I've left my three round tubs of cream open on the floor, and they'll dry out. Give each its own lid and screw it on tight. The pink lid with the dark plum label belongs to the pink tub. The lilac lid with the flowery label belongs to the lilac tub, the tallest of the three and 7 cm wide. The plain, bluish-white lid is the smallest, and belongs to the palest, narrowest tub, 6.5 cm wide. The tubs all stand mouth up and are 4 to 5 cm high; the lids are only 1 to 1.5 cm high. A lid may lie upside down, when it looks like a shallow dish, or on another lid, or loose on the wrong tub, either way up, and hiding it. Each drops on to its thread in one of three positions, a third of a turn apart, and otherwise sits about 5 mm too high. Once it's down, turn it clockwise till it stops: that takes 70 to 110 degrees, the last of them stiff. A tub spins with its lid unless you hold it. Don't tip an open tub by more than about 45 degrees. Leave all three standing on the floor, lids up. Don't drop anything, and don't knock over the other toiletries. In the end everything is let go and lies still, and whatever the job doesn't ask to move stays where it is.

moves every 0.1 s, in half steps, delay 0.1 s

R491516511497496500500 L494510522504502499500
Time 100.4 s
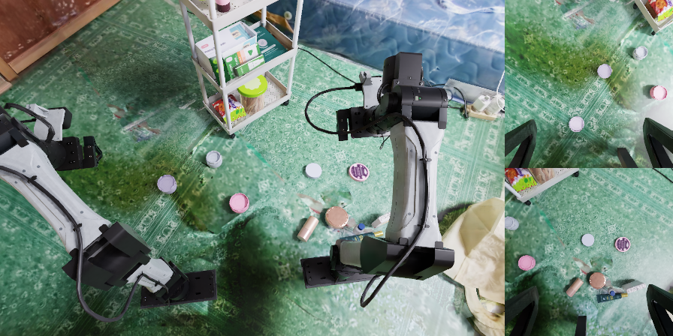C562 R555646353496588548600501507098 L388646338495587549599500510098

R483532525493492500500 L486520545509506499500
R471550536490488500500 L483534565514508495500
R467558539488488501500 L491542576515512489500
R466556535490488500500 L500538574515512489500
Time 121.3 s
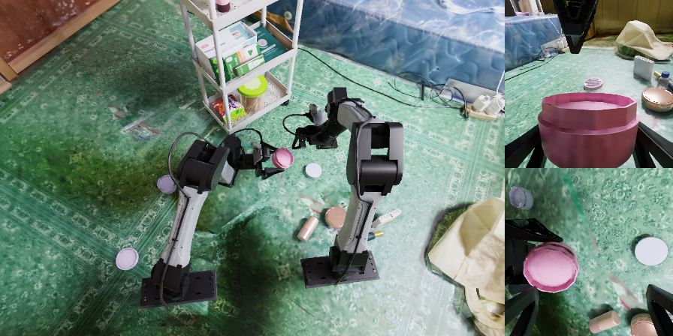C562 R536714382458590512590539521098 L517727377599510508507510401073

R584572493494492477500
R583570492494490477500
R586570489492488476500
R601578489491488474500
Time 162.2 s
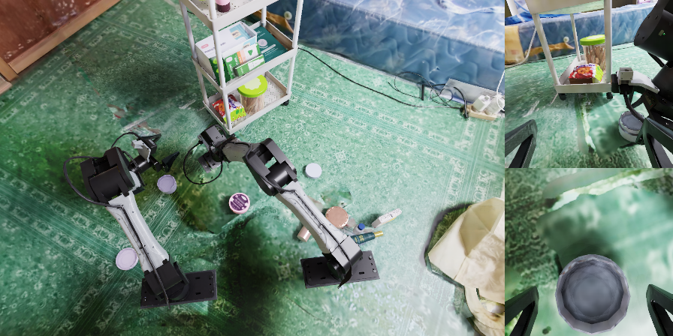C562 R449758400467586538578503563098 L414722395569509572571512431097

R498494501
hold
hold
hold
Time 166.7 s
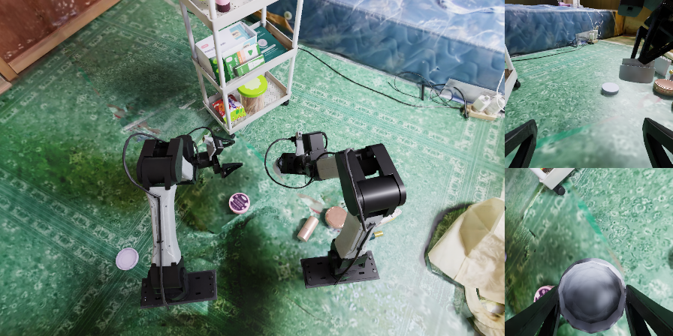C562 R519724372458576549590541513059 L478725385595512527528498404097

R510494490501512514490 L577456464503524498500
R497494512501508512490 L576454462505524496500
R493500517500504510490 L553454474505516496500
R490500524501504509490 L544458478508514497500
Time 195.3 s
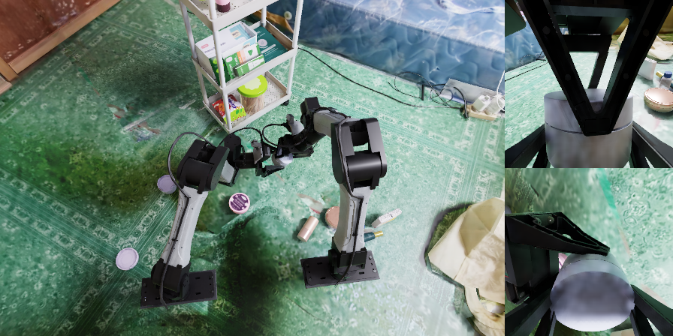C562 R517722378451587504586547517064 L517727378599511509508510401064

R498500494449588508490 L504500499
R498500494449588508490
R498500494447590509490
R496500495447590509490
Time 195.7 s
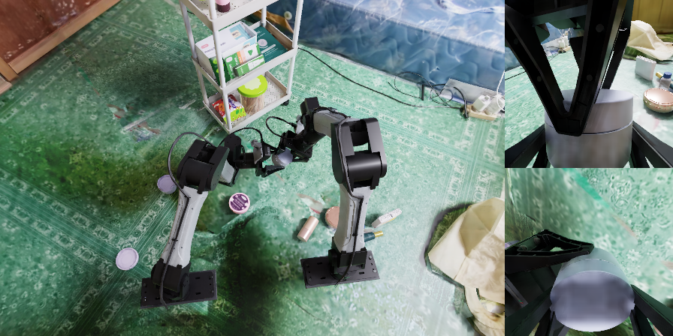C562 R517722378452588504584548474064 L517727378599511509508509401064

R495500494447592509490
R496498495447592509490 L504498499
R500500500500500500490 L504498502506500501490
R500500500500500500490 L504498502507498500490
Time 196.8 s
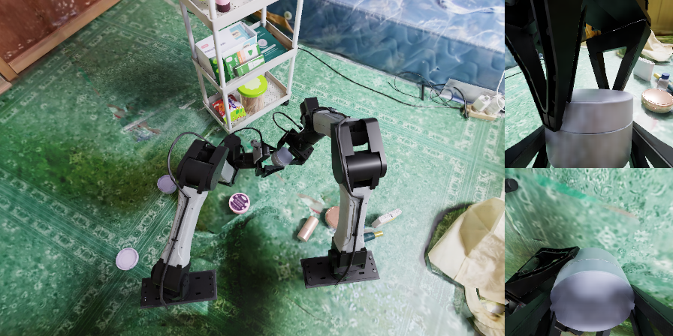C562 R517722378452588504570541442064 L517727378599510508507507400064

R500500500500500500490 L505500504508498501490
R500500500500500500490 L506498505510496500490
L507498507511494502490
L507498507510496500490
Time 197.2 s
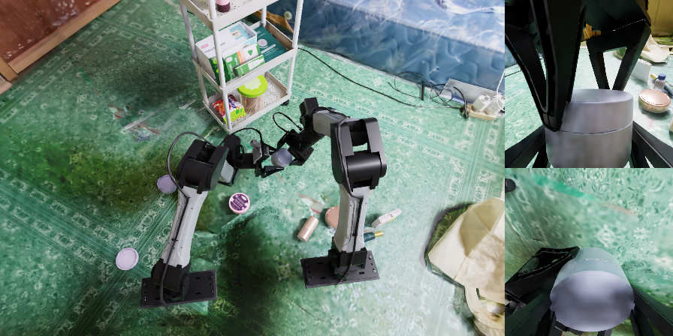C562 R516722378452588503569540440064 L516727377599510506506506400064

L506500505510496500490
L506500505510496500534
L506500505508496501534
L501502504507496503527
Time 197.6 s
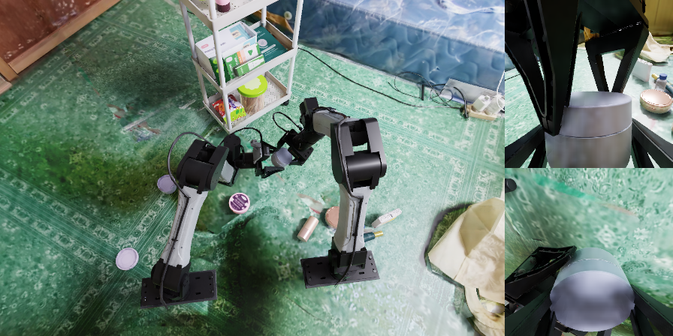C562 R516722378452588503569540440064 L518726376599509505504510401083

L481506518500488503500
R502496499 L447506526498484504500
R503496500 L424506525495484504500
R506494501 L397508532489478505500
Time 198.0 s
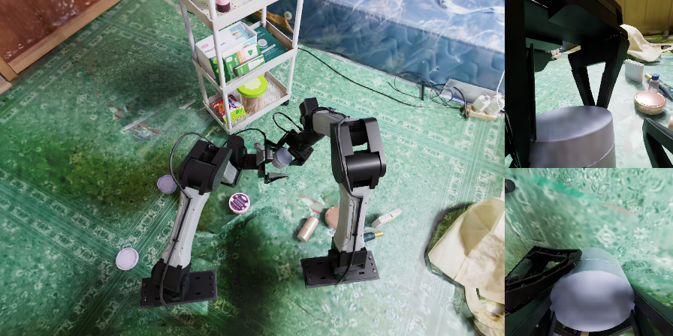C562 R516723378452588503569540440064 L519724374600508501500514401097

R510494500 L385514539486474508500
R512494499 L398516537486474508500
R520492500 L404520542481466508500
R529490499 L406526551475460510500
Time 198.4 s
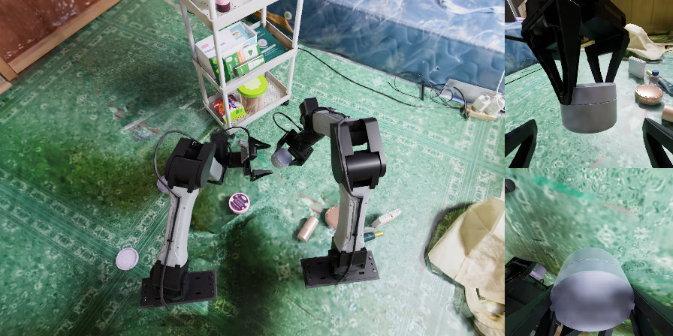C562 R516723378452588503569540439064 L505723377599509506505511401097

R530490501 L416530551474460512500
R527494503502498496490 L408532557472454513500
R518498502503496493490 L401532557471450514500
R514500502503496493490 L405532554472452513500
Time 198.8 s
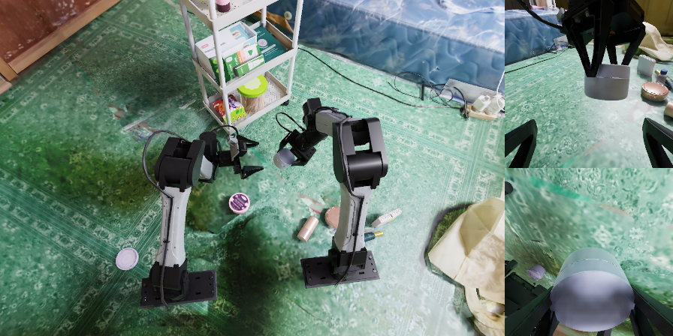C562 R518723377452588502568539439064 L496724381598513516516503401097

R514504502503494490490 L397534552471448511500
R514508499501494487490 L392538549467446512500
R514508499501494487490 L399540541465450510500
R514510499501494487490 L393536540465450510500
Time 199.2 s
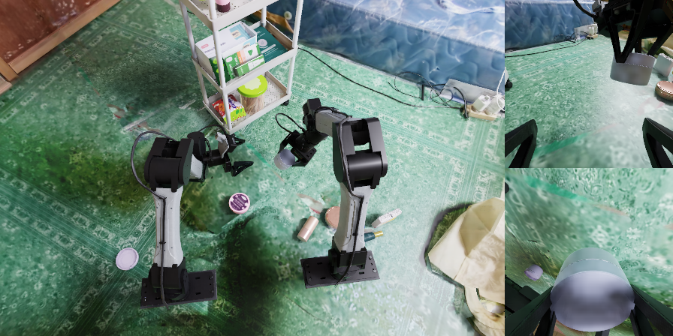C562 R519724377453588501569538439064 L485725386594518530531495405097

R513510501501494487490 L388536537464448511500
R510508500501494487490 L396536531467452512500
R510510500501494487490 L390536528468450511500
R510510500502492486490 L383540523465448510500
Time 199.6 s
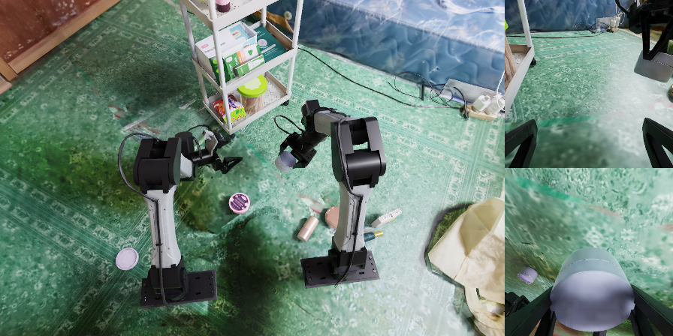C562 R520725376456590499571534439064 L474726390587525541546486412097

R510510500501494487490 L391540517465452510500
R510510500501492487490 L385540512465450510500
R512510499501492487490 L381540507464448509500
R512508499502494486490 L389540504467452509500
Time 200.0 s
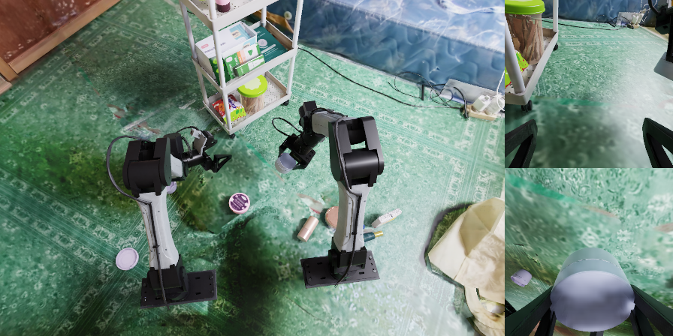C562 R519727375459591498573531440064 L462727391580533551559478422097

R512510499502492486490 L384542497464450509500
R510512497499492486490 L381542490461448508500
R512512496499494486490 L389540489466452507500
R513512498499494486490 L385540484466450507500
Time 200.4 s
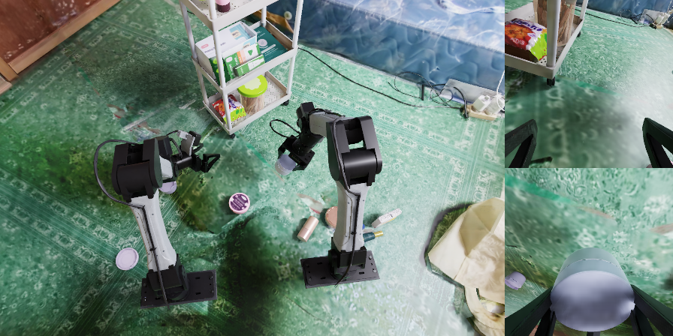C562 R519729374463593496575528441064 L450728391570541559571471435097

R513510498502494486490 L384544476463450507500
R513510498501494487490 L391544473465454506500
R514512495499492486490 L388542468466452507500
R513514493498492484490 L386544462463450507500
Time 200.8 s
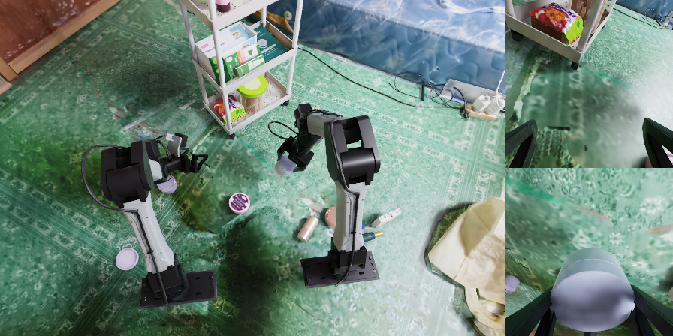C562 R520730374466594495577525442064 L438730389560548564580466450097

R512512496499492486490 L395542460463454507500
R513512498499492486490 L393542454463452507500
R516512498499494486490 L391542445462450505500
R514510499501494487490 L400542447464454504500
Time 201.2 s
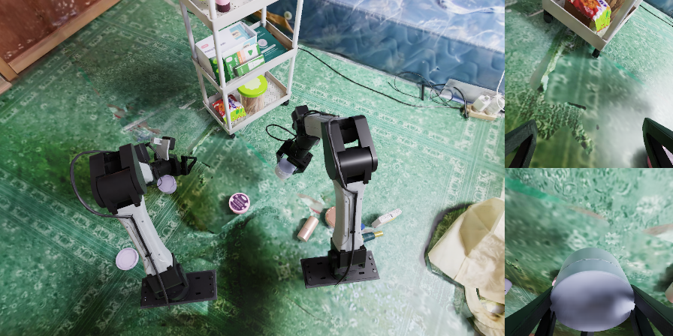C562 R519732372469595493579522443064 L427731385550556566587462467097

R513508498502492486490 L398544441464452504500
R513510498501492484490 L399544432462452505500
R514510495499492486490 L406544432462454505500
R516514495499492486490 L407542426462454505500
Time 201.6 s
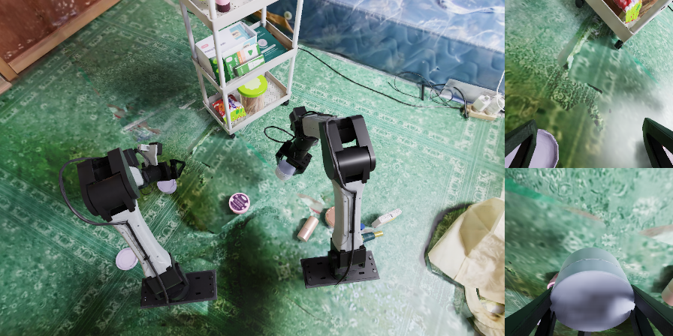C562 R519734372472596492581519444064 L416733379539564566590460485097

R518512497499492486490 L407542419461452504500
R515510497499492486490 L414542419462454503500
R515512497499492486490 L415542413462454503500
R515510497501492484490 L419544405460454502500
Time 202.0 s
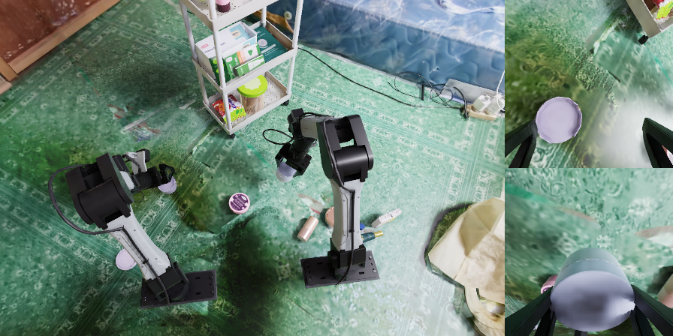C562 R520736371476596490582515445064 L407734371530572563591459504097

R516510498502492486490 L426542408461456501500
R516510498501492484490 L428540404460456502500
R517512493499492486490 L431540394458454500500
R515514494499492486490 L436540398461456501500
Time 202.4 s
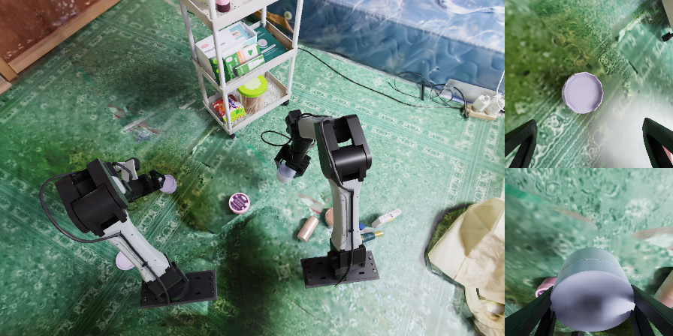C562 R520737370479597490583512446064 L399736362522579557589460522097

R516512495499492486490 L438540394460456502500
R517514493498492484490 L444540385457456499500
R518512494499492486490 L449538389458458500500
R516512495499490486490 L453538384458456500500
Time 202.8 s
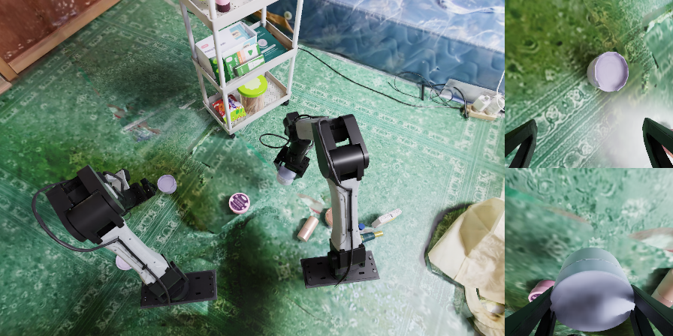C562 R520739369483598488585509447064 L393737351515585550584462540097

R518512494501490484490 L459538379457456499500
R516512495501490484490 L463538381459458498500
R518512494498492484490 L468536377456458497500
R520514493498492484490 L473536371455458496500
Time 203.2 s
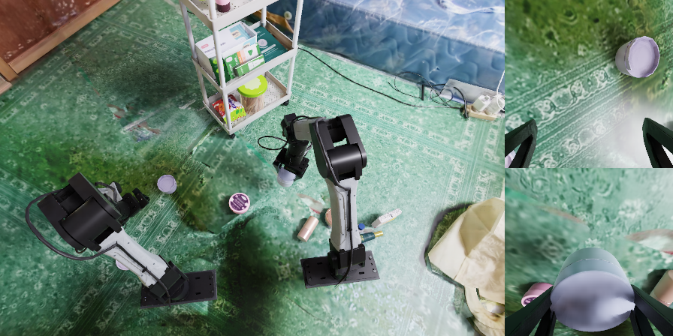C562 R520741368486598487586506449064 L388739339510591541576467555097

R519514496499492486490 L480534376458460496500
R519510499501490484490 L483532374456460497500
R518510497501490484490 L491532368454460494500
R518512497501490484490 L492530373456462494500
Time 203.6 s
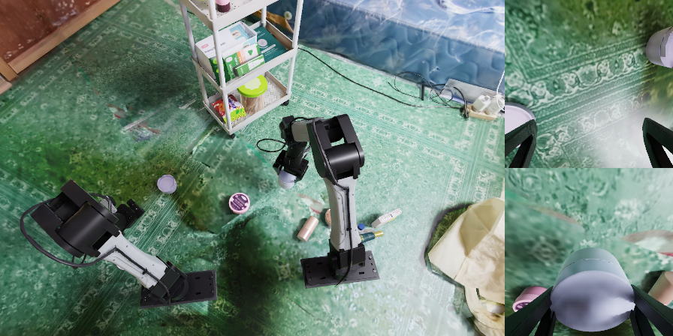C562 R521743367490598486587502451064 L386741327508595530567472569097

R519512496501490484490 L499530370455460493500
R521512495500490483490 L507530366453460492500
R519512496501492484490 L511528371455464493500
R514518505502492486490 L515528368454464491500
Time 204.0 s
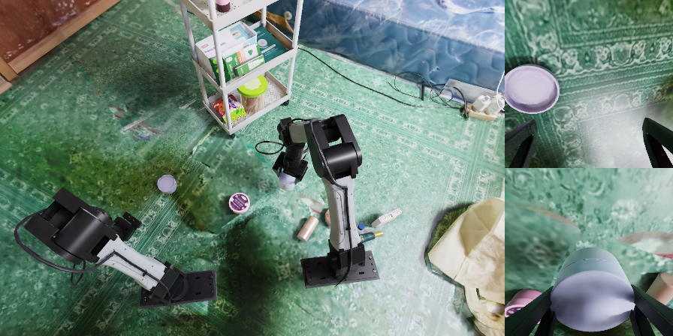C562 R521744366494599485588499453064 L385743314508598519555480581097

R509524516505494486490 L520526364453462490500
R510522517506494488490 L522522383457468492500
R502524533512496489490 L507524414464478499500
R495528548517498490490 L493526439471486501500
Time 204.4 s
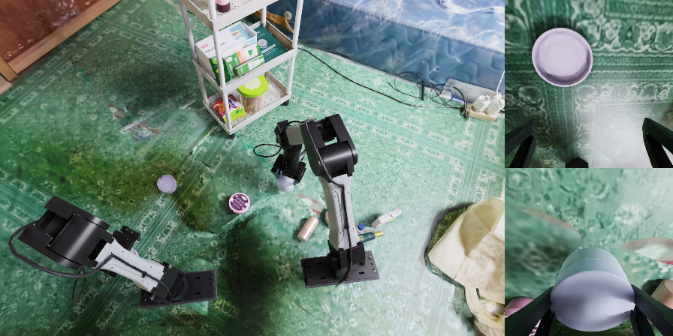C562 R521748367496599486589497454064 L386745303510599509545488589097

R499522540513500491490 L497524445473488500500
R501522532510502490490 L490530453476490500500
R502522533512502489490 L483532460477492502500
R500522537513502491490 L482532461480494502500
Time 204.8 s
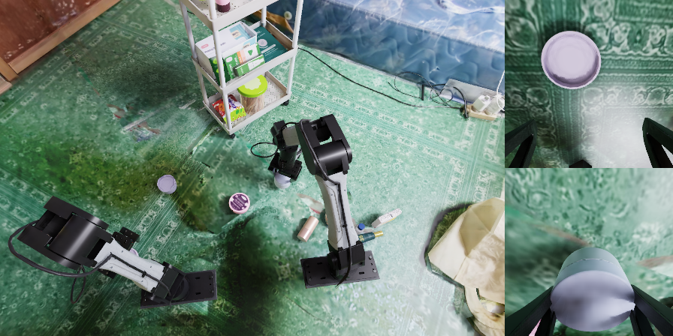C562 R518753373496600492589500454064 L385746302507600507545491589097

R505518524509502491490 L481532464480496502500
R510514517506502491490 L486532463480496502500
R513512515506502491490 L487532462478496501500
R513510515506500491490 L489530461478496501500
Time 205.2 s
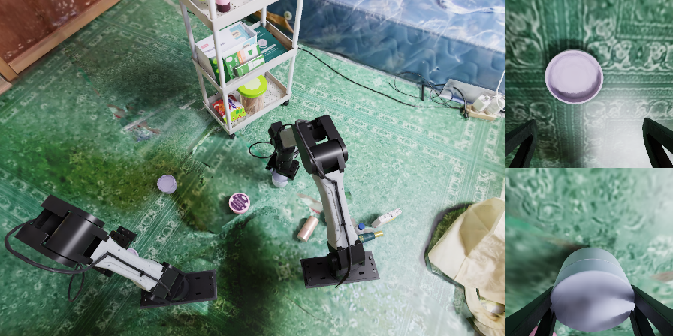C562 R516756375496600495589502454064 L381748304503600508546492589097

R512506513506500491490 L493526460477496499500
R513506511505500489490 L495526459477496499500
R513506511505500489490 L495528462478498501500
R513508511503500490490 L493530463478498501500
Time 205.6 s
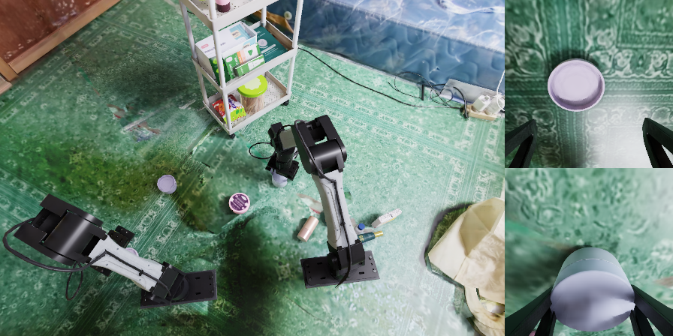C562 R516758376496600496589502454064 L378749304501600508547493588097

R513506511504500492490 L496530461479496498500
R514502512504500492490 L501526457479496498500
R514500509504500492490 L504524455479494498500
R514500509504500492490 L504524455478494496500
